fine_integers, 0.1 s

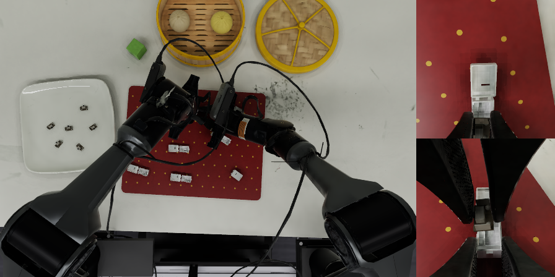R 365 28 15, 28 81 -51, 95 -33 0, 15. L 369 53 46, 9 -7 -99, 94 -32 11, 10. Camera 267 6 696, 5 0 -100, 3 -100 1
36500,2761,1545,-18945,-13465,-10687,1469,36892,5339,4554,24630,17609,472,965

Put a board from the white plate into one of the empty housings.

36507,2765,1552,-18941,-13458,-10684,600,37013,5498,4554,24671,17541,560,0
